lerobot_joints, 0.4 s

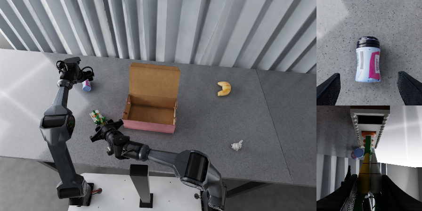R joints 73 115 -92 -57 31 -109, 259 211 134, 66 55 -51, -63 78 1, 29. L joints 7 126 -118 8 58 -16, 545 389 103, 49 18 -85, 35 -94 0, 71. Camera -100 -31 834, 56 -1 -83, 3 -100 3
{"right_j1.pos": 72.9, "right_j2.pos": 114.9, "right_j3.pos": -92.3, "right_j4.pos": -57.1, "right_j5.pos": 31.5, "right_j6.pos": -108.6, "right_grip.pos": 29, "left_j1.pos": 7.2, "left_j2.pos": 125.7, "left_j3.pos": -118.0, "left_j4.pos": 7.9, "left_j5.pos": 57.6, "left_j6.pos": -16.4, "left_grip.pos": 71}

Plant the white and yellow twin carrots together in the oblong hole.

{"right_j1.pos": 73.1, "right_j2.pos": 113.9, "right_j3.pos": -91.9, "right_j4.pos": -57.6, "right_j5.pos": 32.3, "right_j6.pos": -108.6, "right_grip.pos": 23, "left_j1.pos": 7.2, "left_j2.pos": 125.7, "left_j3.pos": -118.0, "left_j4.pos": 7.9, "left_j5.pos": 57.6, "left_j6.pos": -16.4, "left_grip.pos": 72}
